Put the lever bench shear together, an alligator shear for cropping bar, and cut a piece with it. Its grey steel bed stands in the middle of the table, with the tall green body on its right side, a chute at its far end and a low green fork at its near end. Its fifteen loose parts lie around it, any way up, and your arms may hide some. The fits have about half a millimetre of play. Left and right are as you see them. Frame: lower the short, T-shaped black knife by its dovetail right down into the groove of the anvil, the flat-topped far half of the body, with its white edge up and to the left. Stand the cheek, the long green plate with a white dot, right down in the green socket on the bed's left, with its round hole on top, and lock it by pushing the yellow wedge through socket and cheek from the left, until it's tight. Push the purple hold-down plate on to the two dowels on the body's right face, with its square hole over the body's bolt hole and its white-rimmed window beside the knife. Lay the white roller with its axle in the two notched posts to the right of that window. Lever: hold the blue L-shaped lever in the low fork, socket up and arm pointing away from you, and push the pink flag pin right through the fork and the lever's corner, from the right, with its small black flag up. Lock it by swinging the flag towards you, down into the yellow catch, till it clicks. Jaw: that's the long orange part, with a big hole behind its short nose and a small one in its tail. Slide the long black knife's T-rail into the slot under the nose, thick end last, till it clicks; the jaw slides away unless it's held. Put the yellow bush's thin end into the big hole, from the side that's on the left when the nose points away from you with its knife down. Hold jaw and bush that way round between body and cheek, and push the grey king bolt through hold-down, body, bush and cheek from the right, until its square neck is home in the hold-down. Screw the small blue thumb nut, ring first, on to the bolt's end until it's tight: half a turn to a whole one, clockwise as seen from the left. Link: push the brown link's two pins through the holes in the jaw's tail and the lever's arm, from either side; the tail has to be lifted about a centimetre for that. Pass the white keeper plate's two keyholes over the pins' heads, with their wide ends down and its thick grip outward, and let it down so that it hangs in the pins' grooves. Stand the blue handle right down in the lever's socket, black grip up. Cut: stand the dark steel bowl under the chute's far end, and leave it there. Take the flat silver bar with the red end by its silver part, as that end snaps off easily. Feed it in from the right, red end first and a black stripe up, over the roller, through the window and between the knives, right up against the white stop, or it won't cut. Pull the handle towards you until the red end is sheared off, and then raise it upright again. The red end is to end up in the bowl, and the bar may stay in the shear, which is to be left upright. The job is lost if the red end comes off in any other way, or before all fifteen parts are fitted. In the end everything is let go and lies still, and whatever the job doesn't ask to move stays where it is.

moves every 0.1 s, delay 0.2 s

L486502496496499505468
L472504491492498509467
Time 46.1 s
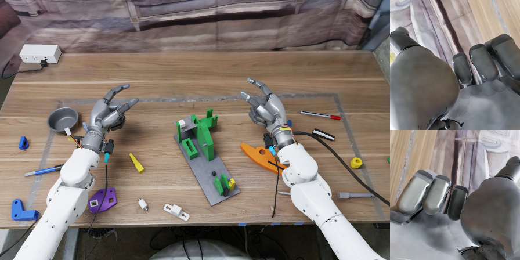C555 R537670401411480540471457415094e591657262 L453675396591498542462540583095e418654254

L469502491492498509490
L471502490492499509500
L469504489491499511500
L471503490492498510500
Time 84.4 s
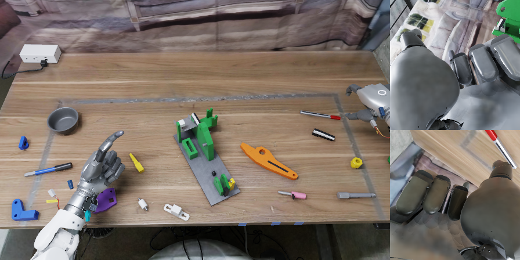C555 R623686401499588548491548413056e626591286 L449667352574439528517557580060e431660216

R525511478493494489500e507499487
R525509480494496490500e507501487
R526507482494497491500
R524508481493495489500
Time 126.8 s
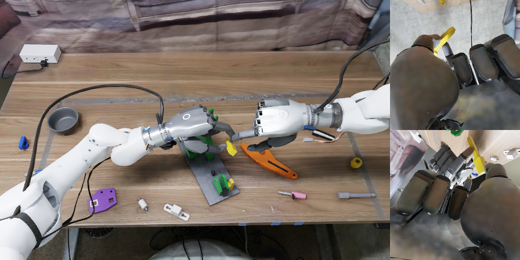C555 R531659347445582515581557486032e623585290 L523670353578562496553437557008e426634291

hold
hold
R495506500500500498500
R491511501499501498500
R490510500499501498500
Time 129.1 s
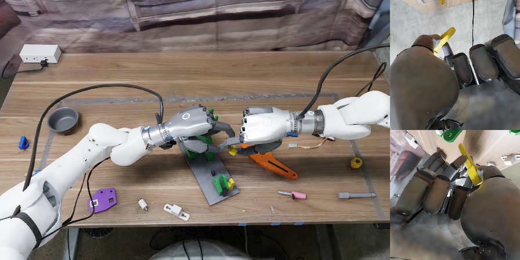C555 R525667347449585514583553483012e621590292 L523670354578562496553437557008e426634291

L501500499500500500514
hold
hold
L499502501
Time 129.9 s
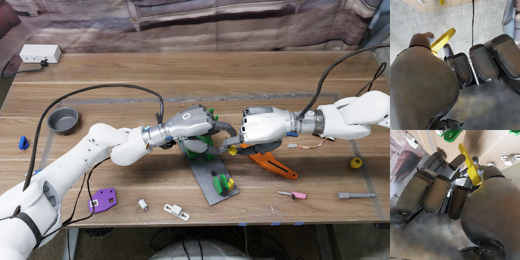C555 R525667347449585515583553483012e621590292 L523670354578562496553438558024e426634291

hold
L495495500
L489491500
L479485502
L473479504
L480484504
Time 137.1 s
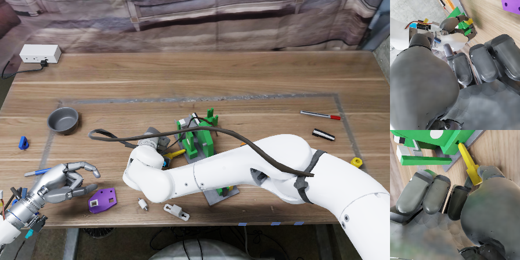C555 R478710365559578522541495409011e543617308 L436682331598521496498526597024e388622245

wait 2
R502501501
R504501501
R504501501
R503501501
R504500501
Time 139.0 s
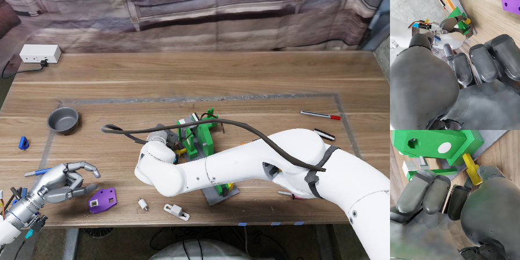C555 R484710368559578521541494409011e549616310 L436682331598521496498526597025e388622245

hold
hold
R500500500500500500524
R500500500500500500524
R500500500500500500516
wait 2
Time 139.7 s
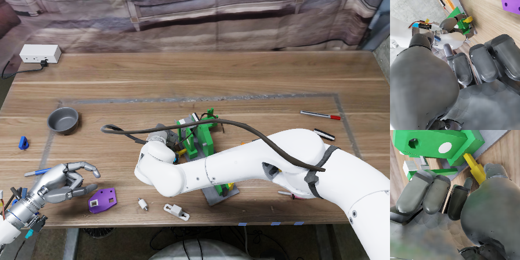C555 R484710368559578522541495409030e549616310 L436682331598521496498526597025e388622245

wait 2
R498495499
R495489498
R490478497
R486470496
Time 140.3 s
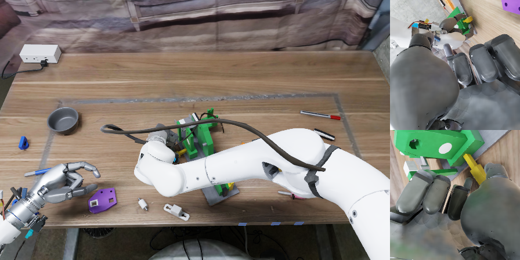C555 R484710368559578521540494409030e549616310 L436682331598521496498526597025e388622245

R498466497497502505468
R512467497494504509468
R519468499494506509500
R516468497493506511500
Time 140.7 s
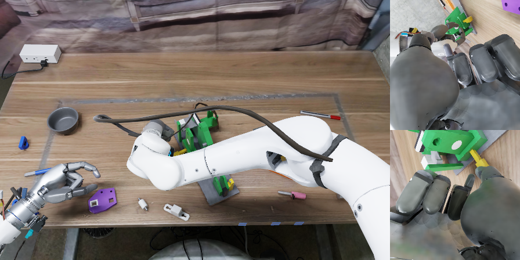C555 R481700366557580519540493409006e550611312 L436682331598521496498526597025e388622245

R517468496492507512500
R513476499495505509500e528484503 Le500503493
R510477498495506510500e528486501 Le500503493
R517474498493508512500
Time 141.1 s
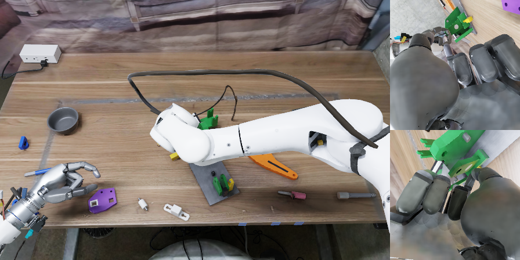C555 R491688366546589503530487406000e568604316 L436682331598521496498526597025e388622245

R522472502493510514500
R518474501493510514500
R516480499492511514500
R516482501493511514500
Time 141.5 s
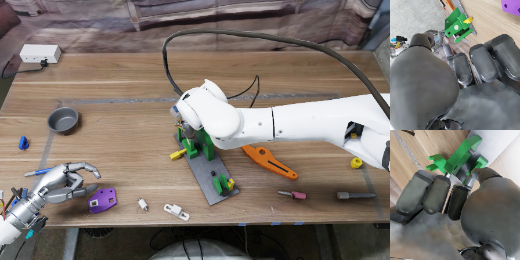C555 R499679366531594488521481404000e582600315 L436682331598521496498526597025e388622244

R516485502494512514500
R516487502494512513500
R515492502494513513500 Le500503493
R514495504494513513500 Le501504493
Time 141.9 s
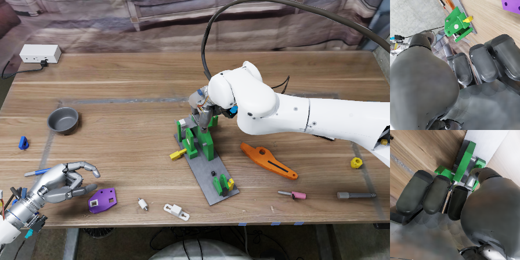C555 R506673366510596474509473404000e594603311 L436682331598521496498526597025e388622244

R514500505494514512500
R513502506494514512500
R512507507495515511500
R513511508495516511500
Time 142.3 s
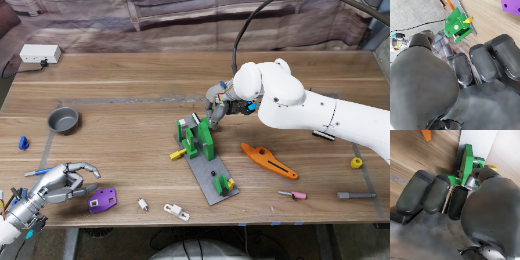C555 R512671368488593465496465406000e601608306 L436682330598521496498526596025e388623242

R509513506495513509500 L510508508500499505474
R508513507496511507500 L521515515500497509474
R506513507497510506500 L525513521501495510500e499497498
R504509504498507504500 L516505517501497506500e499499496
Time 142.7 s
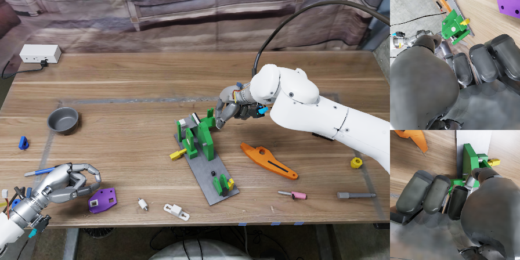C555 R516675371468588463483457411000e604614301 L439686332597526497496527596002e388623242

R503512504498507504500 L516505515501497506500
R502515506498509505500 L521513518501496509500
R504520506497511506500 L527513519501496510500
R502513503498507504500 L518506515502497506500
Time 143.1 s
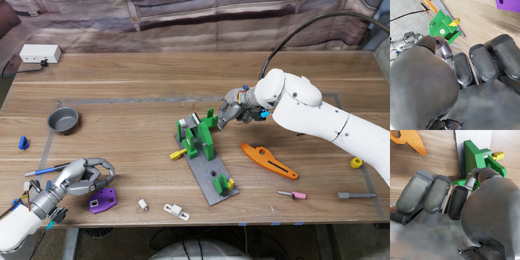C555 R517679374460585465478454414000e604618299 L445690339593536502489525596000e388622242

R502515505498507504500 L519505515502497506500
R501519508498509505500 L522513519501496509500
R503526507497511505500 L529512521501496509500
R503519504497508503500 L520505515501497506500
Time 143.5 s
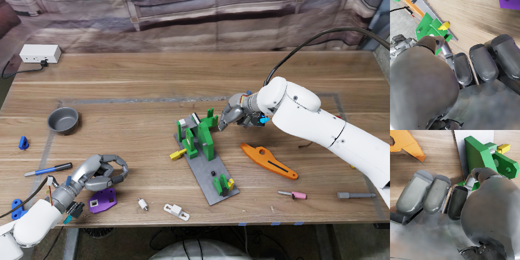C555 R518686377450580468470449419000e602625297 L454697346587549507479523595000e388623244

R501521505497508503500 L519505515502497506500e507513501
R500525510498510504500 L522511519502496509500e510518503
R500532508497511504500 L527513520501496509500
R501523505498508503500 L519507514501497506500
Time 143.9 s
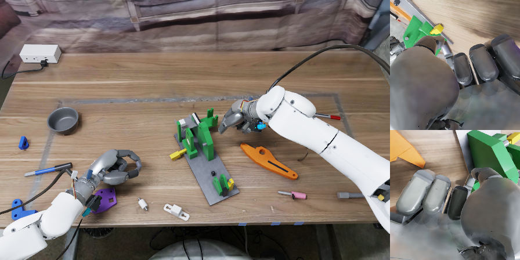C555 R519693379443577472463446424000e599631295 L461701352581558511473519594000e390626245

R498520503499505502500 L516504513501498504500
R496519504499504502500 L515509512500498505500
R495520502499504502500 L516508511501498504500
R497516503499504501500 L514505510501498503500
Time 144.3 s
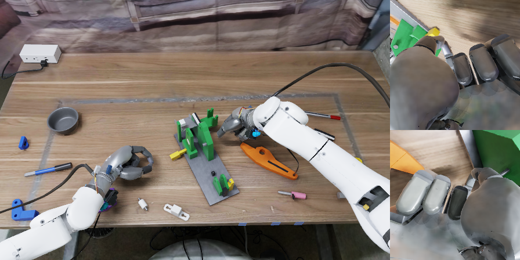C555 R518703382437574478457442431000e594637292 L470707358573567515467515593000e394633248

R497513502499503501500e495502500 L510505508500498503500
R497510502 L507504507
R499508502500502500500 L506502505501499501500
R498506502 L504503505500499502500
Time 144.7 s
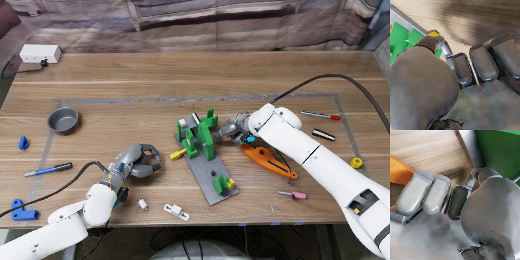C555 R516710383434573480455440434000e590640291 L475709362569570517464514592000e398637251

R497506500499501501500 L503503504
R496504499 L505500504
R494501497 L506500504
R495500498 L503501503
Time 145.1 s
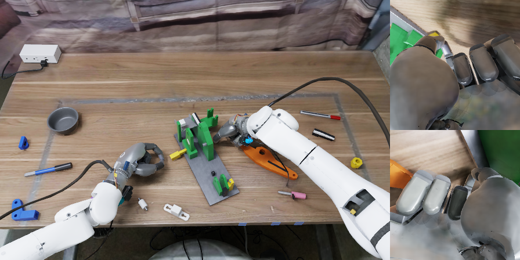C555 R516712384434572481454440435000e589640292 L476710363568571517463513592000e399638252

R497500499 L500500502
R499500499 L499500502
L499500501
hold
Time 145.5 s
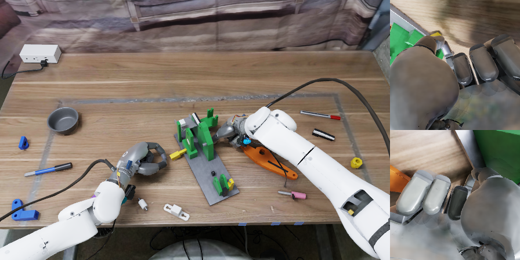C555 R514712383434572480454440435000e588641291 L478710364568571517463513592000e400639253

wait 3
R499500500 L501501501
R497500499 L504501502
R496500498 L505500503
R495500498 L505499503
R495500498 L505500503
R494499498 L505500503
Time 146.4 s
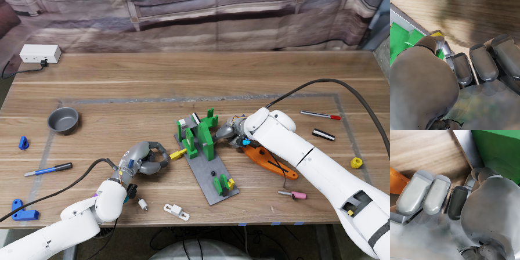C555 R514712383434572480454440435000e588641291 L479711365568571517463513592000e401640253

R494499498 L506500503
R495499498 L506500504
R495500498 L506500503
R494500497 L506500501
